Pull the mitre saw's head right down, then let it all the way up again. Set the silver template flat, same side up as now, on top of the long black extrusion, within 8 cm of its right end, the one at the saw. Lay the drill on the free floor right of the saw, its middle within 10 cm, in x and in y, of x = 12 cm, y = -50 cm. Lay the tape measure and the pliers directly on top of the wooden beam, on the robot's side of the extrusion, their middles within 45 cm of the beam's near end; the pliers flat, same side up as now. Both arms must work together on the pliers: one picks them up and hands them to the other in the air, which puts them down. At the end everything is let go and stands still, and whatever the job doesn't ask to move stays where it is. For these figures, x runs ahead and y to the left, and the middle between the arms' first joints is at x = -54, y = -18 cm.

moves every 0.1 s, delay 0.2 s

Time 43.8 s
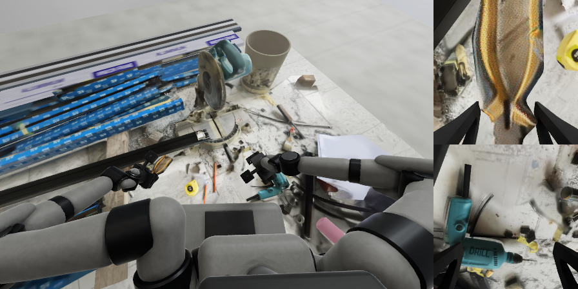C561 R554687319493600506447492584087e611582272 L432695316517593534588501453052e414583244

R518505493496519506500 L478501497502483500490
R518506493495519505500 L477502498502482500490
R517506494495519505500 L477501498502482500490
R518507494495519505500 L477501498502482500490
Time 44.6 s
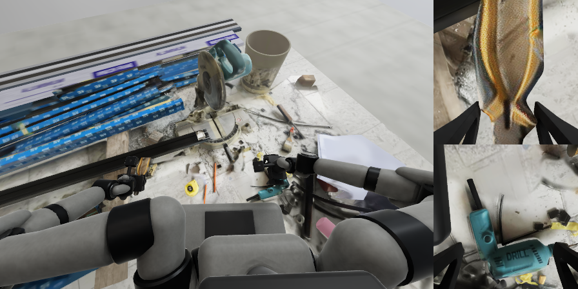C561 R565689316478598502496497600087e617583263 L416698311499591541600501499052e414583243

R519511493502519505500 L478502498502482500490
R516510494502519505500 L477502498502482501490
R516510494503519505500 L478502498502482501490
R516511494503519505500 L480502498502482500490
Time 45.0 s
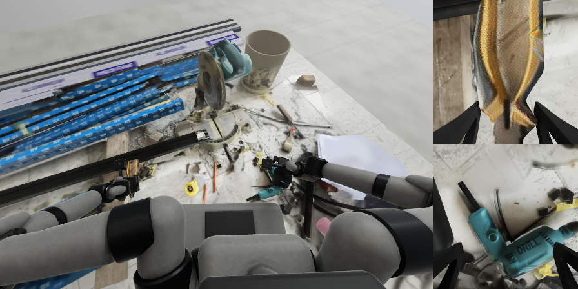C561 R573692316473596510523496597087e620584259 L407700308489591540597502523052e414584243

R517512494503519505500 L481502498503483500490
R517512495503519505500 L481501498503485500490
R516511494503519505500 L485501499502489500490
R517511494503520505500 L489499501501492500490
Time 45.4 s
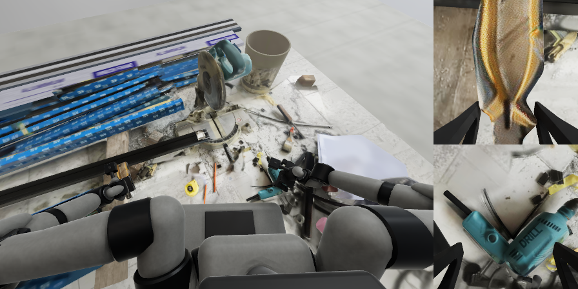C561 R579696315470592525550493586087e622585255 L399701306478590538588501547052e414585244

R517511495503519505500 L495498503501496500490
R517512495503519505500 L497496506
R517512494503519505500 L498495507
R516512494503519505500 L497495507
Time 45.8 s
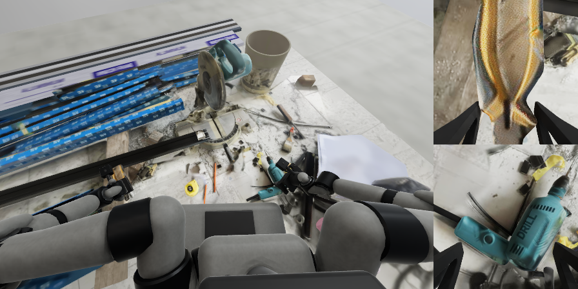C561 R585699315472588537571493570087e623587253 L398703304477590536585501552052e414586244

R516511494502518505500 L496495506
R514509494502516504500 L496496505
R512507496502513503500 L497496505
R509507496501510502500 L497496505
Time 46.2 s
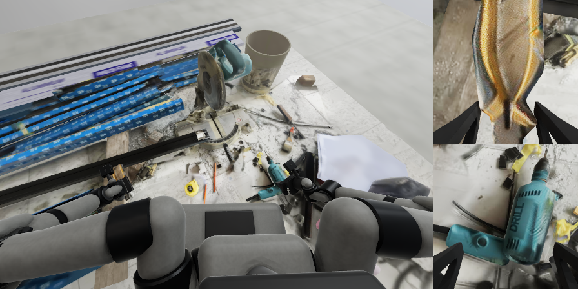C561 R590702314475585546585496553087e623589252 L397702305477590536585501552052e414586244

R508507496501508502500 L497496505
R507505496501507502500 L497496505
R506505496501507502500 L498496504
R506505496500507501500 L498498503
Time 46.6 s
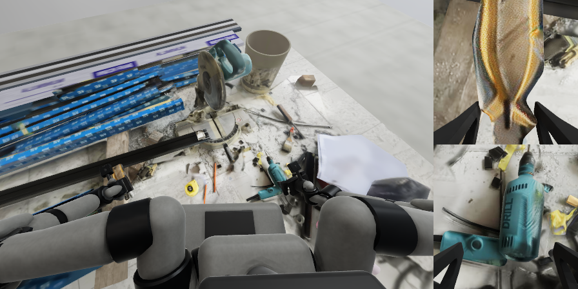C561 R593704314478583551591498542087e623590252 L397702305476590537585501552052e414586244

R507505496500506501500 L499499502
R506504497501506502500
R504503497501504501500
R503503496
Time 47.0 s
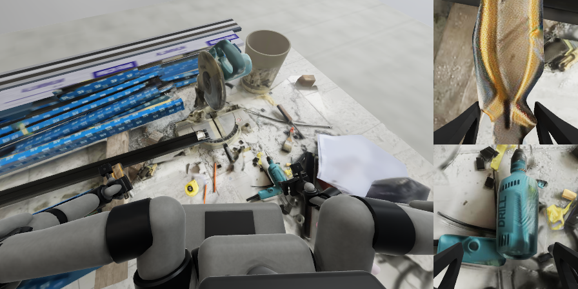C561 R595705313481581555594500534087e624591251 L397701306476590537585501553052e414586244

R502502497
R502502497
R502502497
R502502497
R501502497
R500502498
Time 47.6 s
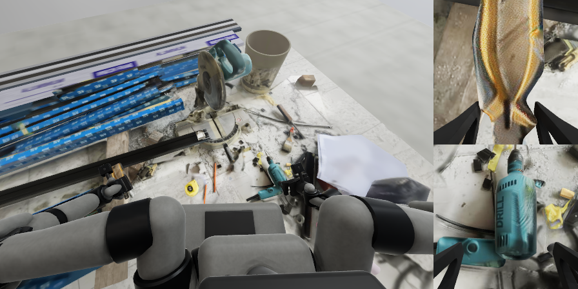C561 R595705313481581555595500533087e624592251 L397701306476590537585501553052e414586244

hold
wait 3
L496503498500498500490
L493506497500496500490
L488510494500493500490
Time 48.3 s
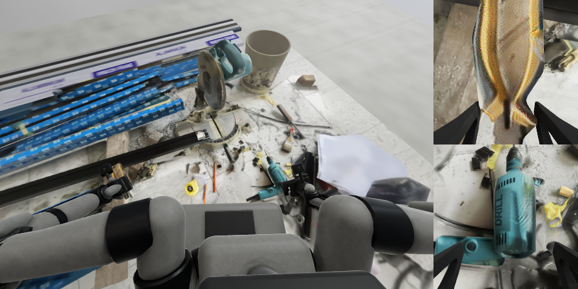C561 R595705313482581555595499532087e624592251 L396701306476589538584500554052e414587244

L487514491499492500490
L487515490499492500490
L487514491499492500490
L488514493500492500490
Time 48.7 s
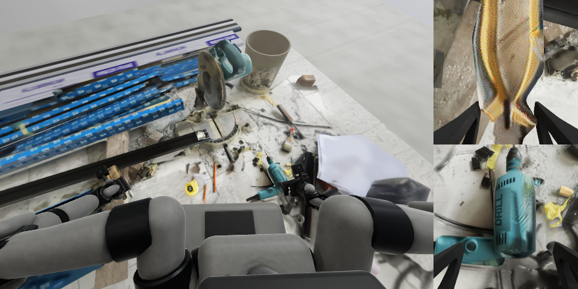C561 R595705313482581555595499532087e624592251 L391706304471589535578501562052e414589245

L487515492500492500490
L490517492499495500490
L492519493499497500490
L497517496
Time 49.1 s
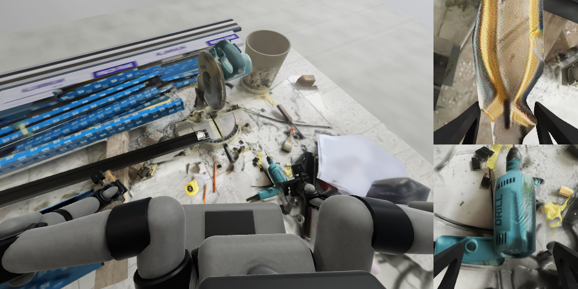C561 R595705313482581555595499532087e624592251 L386710301467589532571501570052e414594247

L500515498
L502512500
L501509499
L501506498500501499514
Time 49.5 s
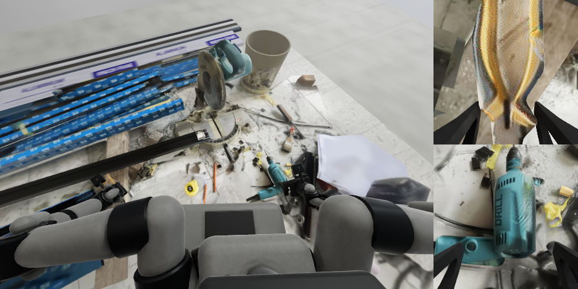C561 R595705313482581555595499532087e624592251 L385715301467589531570502571052e414597248

L500503498500501499513
L499501499500501500512
L501502497
L501503497
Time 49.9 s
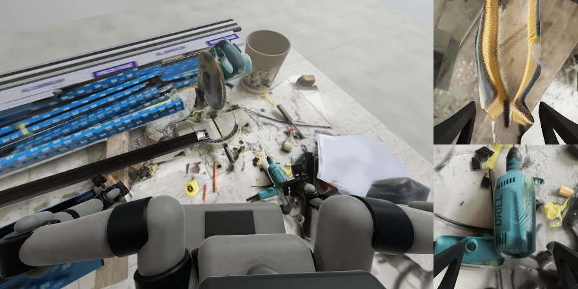C561 R595705313482581555595499532087e624592251 L385717301467589531570501571062e414599248

L501503496
L502503496
L503497496
L504492497
L507486499500503499500
L511485497499504499500
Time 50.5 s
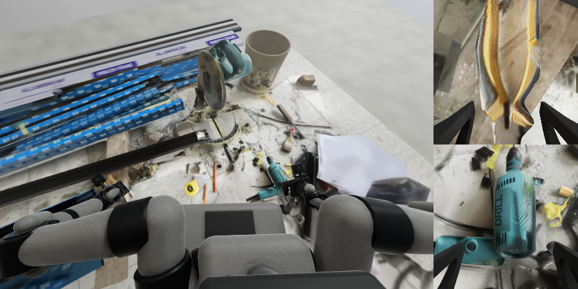C561 R595705313482581555595499532087e624592251 L384714302467589532570501571063e414597248

L516485497498507499500e502481498
L519484499498509499500e503481498
L520483505499512499510
L521483508500513498510
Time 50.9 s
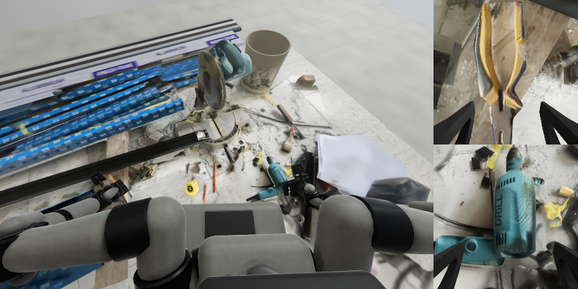C561 R595705313482581555595499532087e624592251 L387709301468589532574502568063e415591247

L521486501498514498518
L520488496496514498513
L518492497497512498512
L514494499498509498506
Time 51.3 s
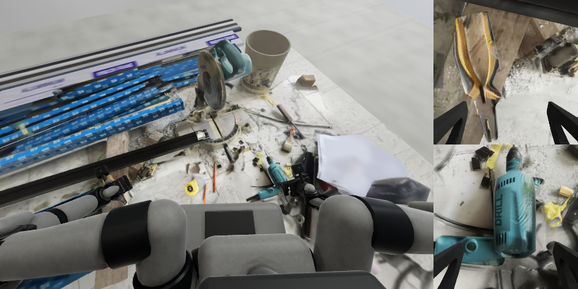C561 R595705313482581555595499532087e624592251 L395701304475590537585502553083e415585245

L509500495498505498500
L507503494498502498500
L505504494
L505504494
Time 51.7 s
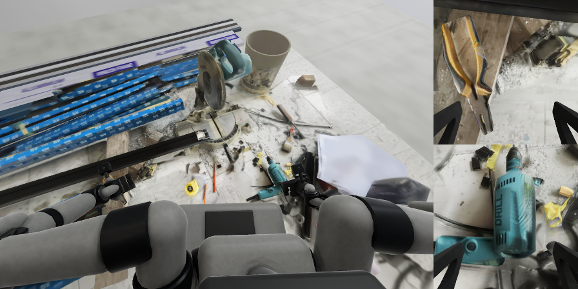C561 R595705313482581555595499532087e624592251 L397699306478590538588501547089e416583244

L505504494
L506504494
L505504494
L505503495
L504503496
L504503496
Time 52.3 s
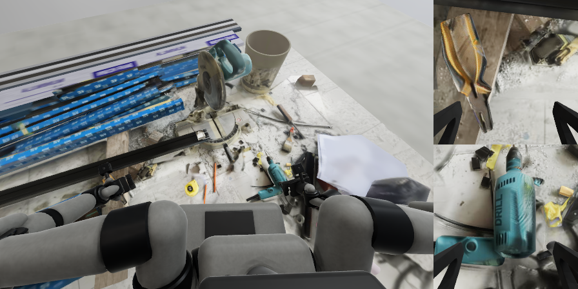C561 R595705313482581555595499532087e624592251 L397699305479590538588501547089e416583244

L504503496
L504503496
L504503496
L503502497
L502501498
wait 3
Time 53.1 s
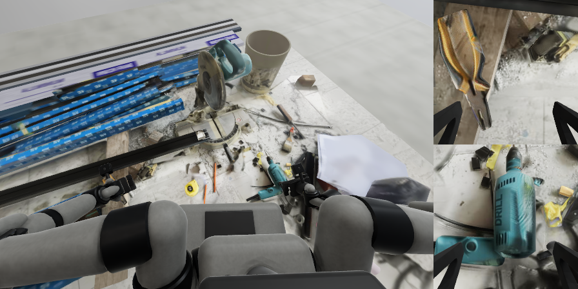C561 R595705313482581555595499532087e624592252 L398699304480591537589501546089e416582243

hold
R501504503
R501508505
R501518511500501501500
R499524517
R498527516
R495525511499500501500
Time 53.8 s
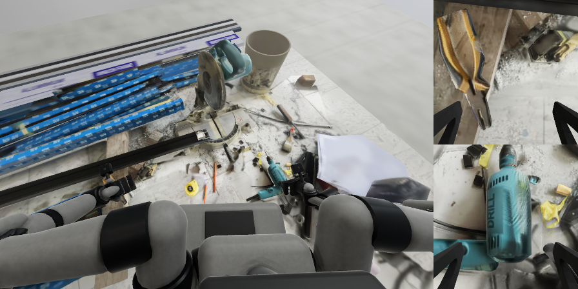C561 R598711317484582556595498530087e623597254 L398699304480591537589501546089e416582243

R495523507
R495520506
R495520504
R495520503
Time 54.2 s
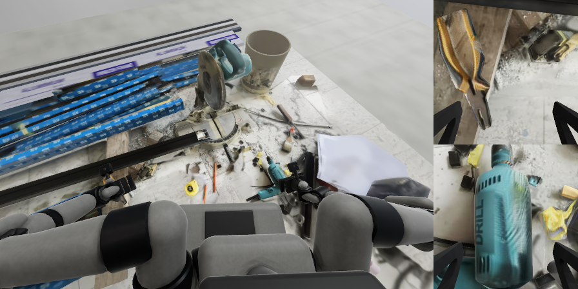C561 R598720320485582555596498529087e621606258 L398699304480591537589501546089e416582243

R494517503
R495514503
R496507503501499501460
R496501502501499501460
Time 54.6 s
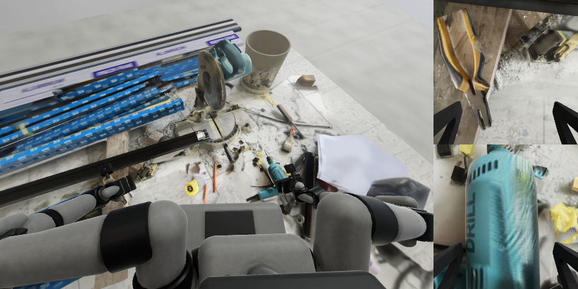C561 R598727321485582555596499529087e620611259 L398699304480591537589501546089e416582243

R498499502500499501460
R499499502500499500460
R499499502500500500460
R500499502501500500460
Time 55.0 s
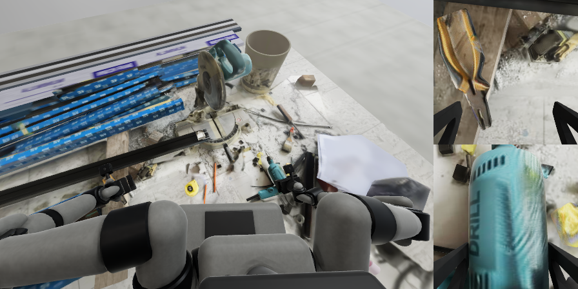C561 R597728321483582555596500530073e619613260 L398699304480591537589501546089e416582243

R499493504
R499488506
R502477509
R502466515501501500490
R503454521504507500490
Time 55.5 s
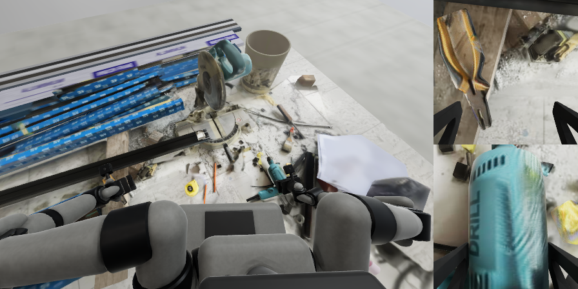C561 R597728319483583553596500529073e620612259 L398699304480591537589501546089e416582243

R505445528508514500490
R504445525509515500490
R504451518507514500490
R503463515506510500490
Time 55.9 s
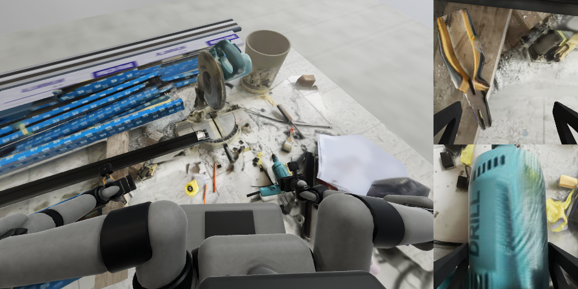C561 R598716319490584554599500517073e621603258 L398699304480591537589501546089e416582243

R503467522507506498490e479464529
R499469537510502498490e485478521
R496468545512499499490
R494477534510499501490
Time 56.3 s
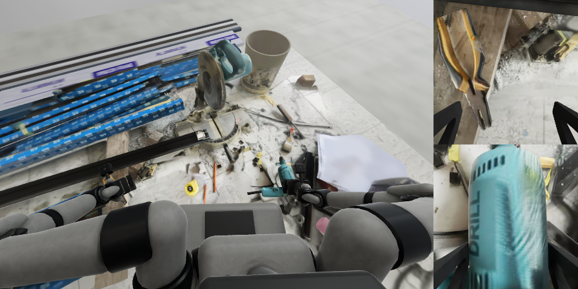C561 R600710315500585552600499502072e618592263 L398699304480591537589501546089e416582243

R498488516505499501490
R500491511503500500490
R501489512504500500490
R500489513504500500490
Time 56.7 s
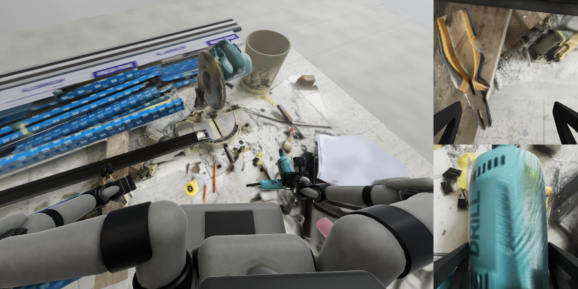C561 R598707320498582557600500503073e616590265 L398699304480591537589501546089e416582243

R500489513504500500490
R500489513504500500490
R500489513504500500490
R500489513504500500490
R500489513504500500490
R500491511504500500490
R499494507
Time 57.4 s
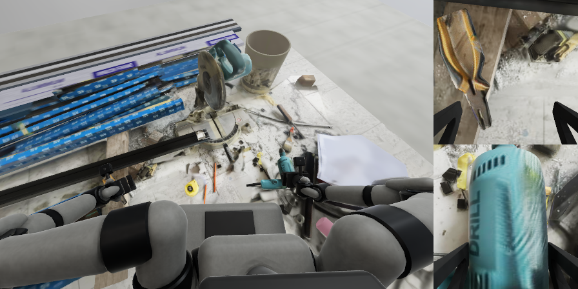C561 R599706321499582557600499503073e616590265 L398699304480591537589501546089e416582243

R499497503
hold
hold
hold
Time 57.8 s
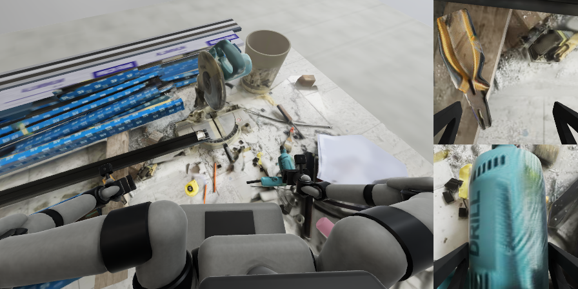C561 R599704323499580560600499503073e616589265 L398699304480591537589501546089e416582243

hold
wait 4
R500501507
R501501513500501500490
R499502527500502500490
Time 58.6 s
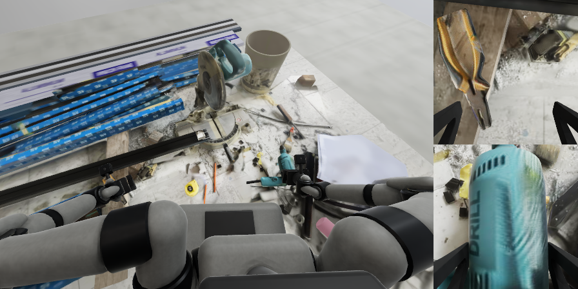C561 R598704323499580560600500503073e616590266 L398699304480591537589501546089e416582243

R499502536500503500490
R498504532500503501490
R497506529500502501490
R498508529499502500490e485509521
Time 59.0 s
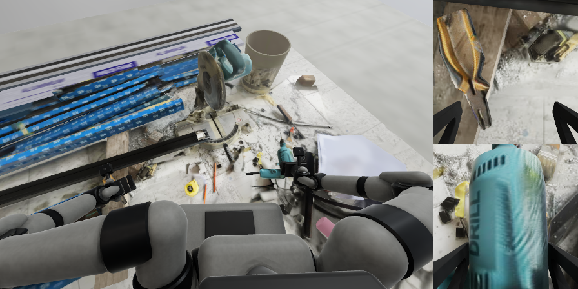C561 R599703335501579561600499499073e614592270 L398699304480591537589501546089e416582243

R500508533499503500490e482509524
R497501525
R495497530501501501490
R499499535500503500490
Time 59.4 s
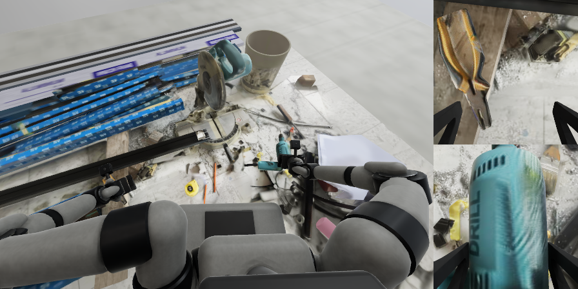C561 R599707345504580560600499495073e609596277 L398699304480591537589501546089e416582243

R501502540501504500490
R499502526
R497505522499502501490e482507516
R500508526498503500490e477510519
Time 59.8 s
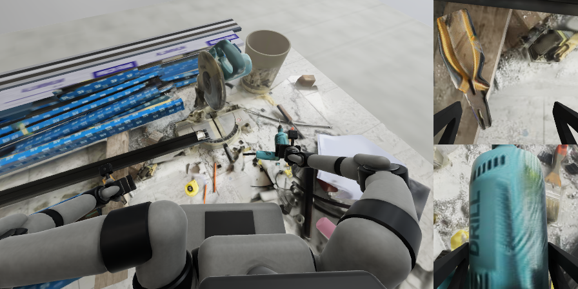C561 R598705361506577563600499491073e603600283 L398699304480591537589501546089e416582243

R500503538500503499490
R496495532
R496500528501502501490
R501510527499503500490
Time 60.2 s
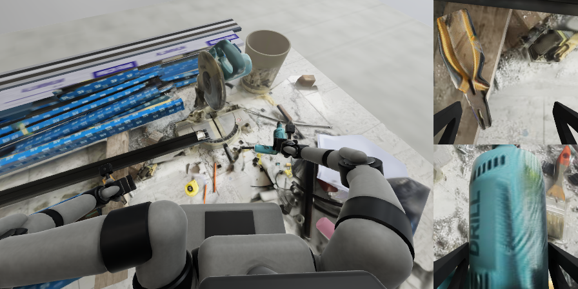C561 R598707369509578562599499487073e595604288 L398699304480591537589501546089e416582243

R502510530499504500490
R497517523
R496528514
R494535503
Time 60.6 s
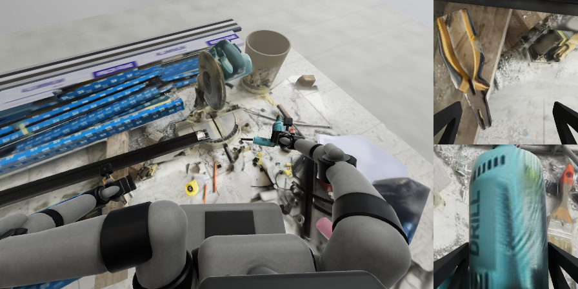C561 R599710383512577562598499482073e584612294 L398699304480591537589501546089e416582243

R491536494497500501490e501527501
R495528493
R503520495e513518495
R509513493
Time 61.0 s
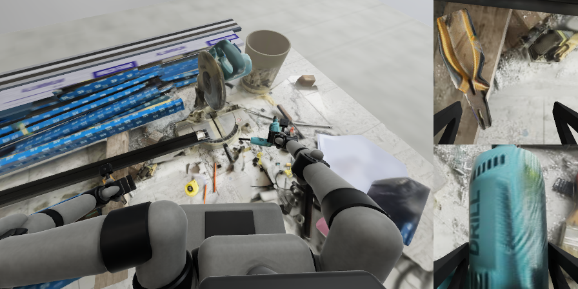C561 R596719384510578562598501483073e575620297 L398699304480591537589501546089e416582243

R503511494
R496510497
R494509498499498501490
R495509496497499501490
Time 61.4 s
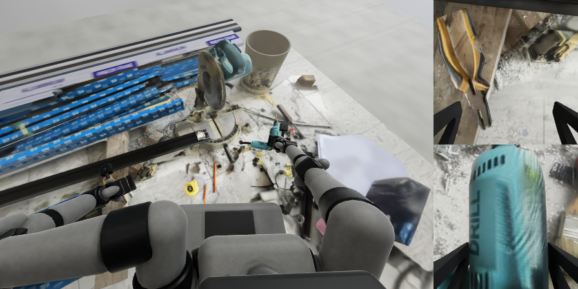C561 R599726381512578561598499481073e578626295 L398699304480591537589501546089e416582243

R497510493496499501490
R496506496498499501518
R495504497499499501518
R496504497499499501517
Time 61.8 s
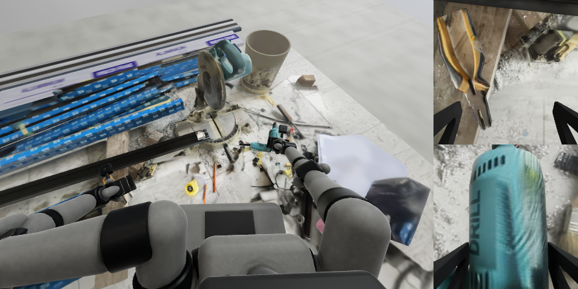C561 R599728380512580559598500481073e579628294 L398699304480591537589501546089e416582243

R497511491496499500500
R497516485495499500500
R496520482494499501500e497504499
R496519482494499501500
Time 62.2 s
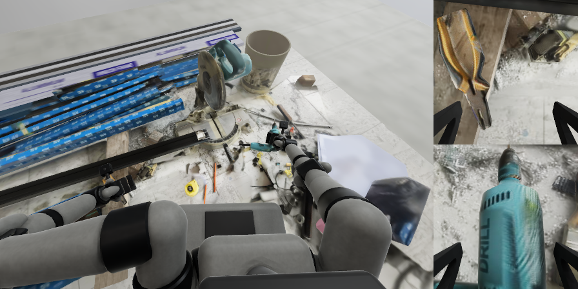C561 R599722385511576564598500482089e579626295 L398699304480591537589501546089e416582243

R497511485495500501500
R494505488495499501500
R493488498497499502500
R493478503497499502500
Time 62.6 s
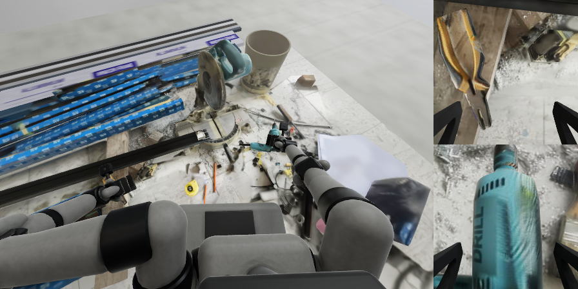C561 R600724382512578561598499481089e577624296 L398699304480591537589501546089e416582243

R492472507497499501500
R490471510496499501500
R489484504495499502500
R494495498495499501500
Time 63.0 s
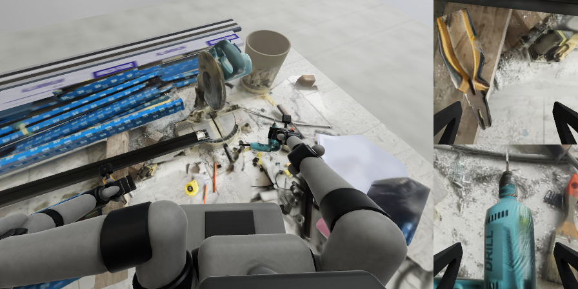C561 R599710388512577563598500482089e569613301 L398699304480591537589501546089e416582243

R498509489494500501500
R499518484494500501500
R499520483494500501500
R498519484494500501500
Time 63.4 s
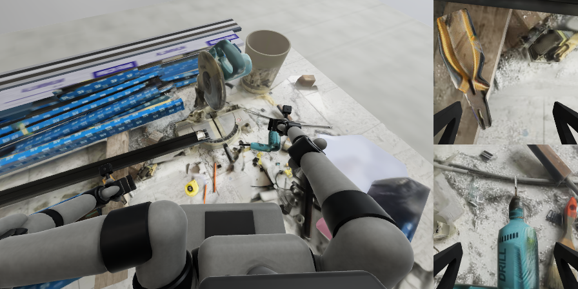C561 R597701393511576564598500483089e567607303 L398699304480591537589501546089e416582243

R496519485495500501500
R497519485495500501500
R497519486495500501500
R497518487495499502500
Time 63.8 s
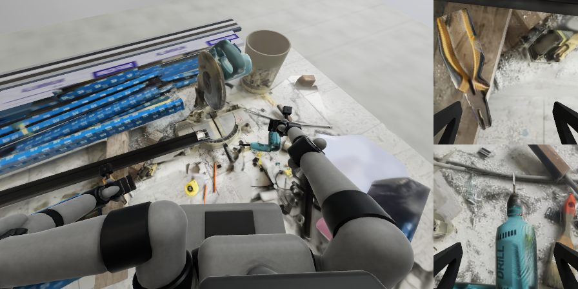C561 R597702392512577563598499482089e567607303 L398699304480591537589501546089e416582243

R498518486495500501500
R498517486495500501500
R498518486495500501500
R498518486495500501500
R498518486495500501500
R498517486495500501500
R498518486495500501500
R498518486495500501500
R497518486495499501500
R500500500500500500500
hold
R500505496
R499514489496500501500
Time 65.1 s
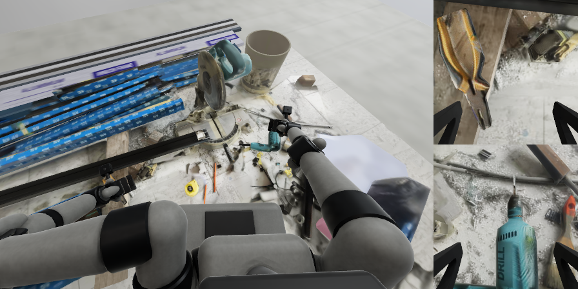C561 R597699394512575565598499482089e567607303 L398699304480591537589501546089e416582243

R499517487495500501500
R498518487495500501500
R498518487495500501500 L507504503499503499500e500503502
R499518486495500501500 L527512508497510497500e500509508
R499518486495500501500 L556522514494520494500e501518516
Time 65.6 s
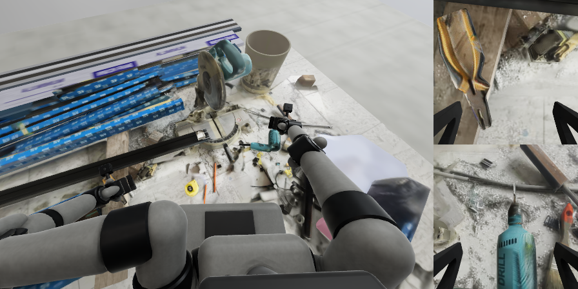C561 R597698395512574566598499483089e567606303 L398699304480591537589501546089e416583244

R499518487495500501500 L583529521493530492500e503527524
R499517488495500501500 L598529522493537492500e506532531
R498518487495500501500 L606526518492541494500e511534535
R499518486495500501500 L606521515493543497500e517534539
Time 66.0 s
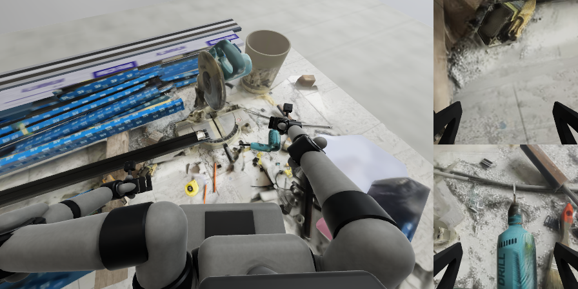C561 R597698395512574566598499483089e567606303 L426709310501595531599495510089e417591252

R499518486495500501500 L600514514496544500500e521532540
R498518487495500501500 L589509512498541502500e525528538
R499518486495500501500 L576504512500536504500e526524535
R499518486495500501500 L561500512502530505500e525518530
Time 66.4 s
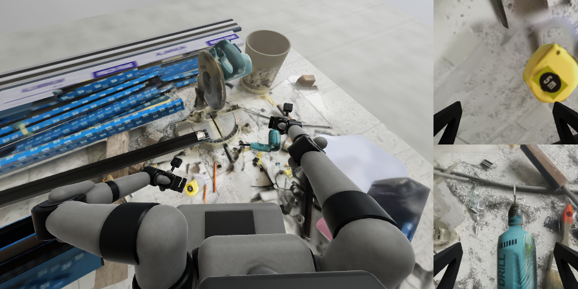C561 R597698395512574566598499483089e567606303 L461716314516597518591493459089e422602264

R499518487495500501500 L545498510503523505500e521513523
R497517488495500501500 L526498507502514504500e514507514
R498518486495500501500 L509499504501505502500e506503506
R498518487495500501500 L501501502
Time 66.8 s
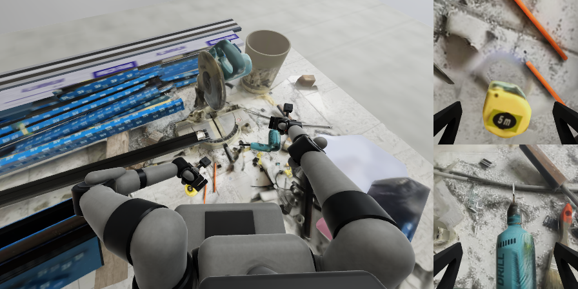C561 R598698395512574566598499482089e567606303 L483716318516598514569499427089e430609274

R497517488495500501500 L498501502
R498518487495500501500 L497501502
R498518487495500501500 L497501502
R498518487495500501500 L497501501
R498518487495500501500 L497501502
R498518487495500501500 L498501502
R498518486495500501500 L498501502
R498518486495500501500 L497501501
R498513490496500501500 L497501501
R498513491497500501500 L497501502
R499513490496500501500 L498501501
R499513490496500501500 L498501501
R499513490496500501500 L498501502
R499513490496500501500 L498501501
R499514490496500501500 L497501501
R499514490496500501500 L497501501
R499514489496500501500 L498501501
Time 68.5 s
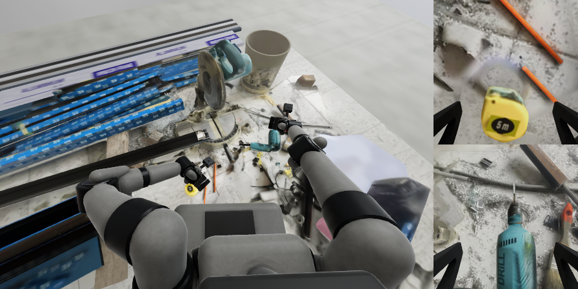C561 R597698395512575565598499483089e567606303 L485716319516598514567500425089e432609276

R500514488496500501500 L498501502
R499513489496500501500 L498501501
R499512491497500501500 L498501501
R498512491497500501500 L498501501
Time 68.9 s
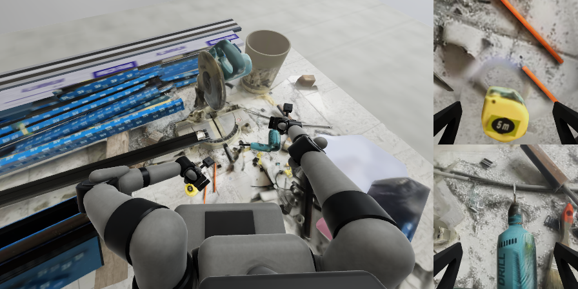C561 R598698395512575565598499482089e567606303 L485716319515598514567500426089e432609276

R497512491497500501500
R498512491497500501500
R498512492497500501500
R498511492497500501500 L499501501
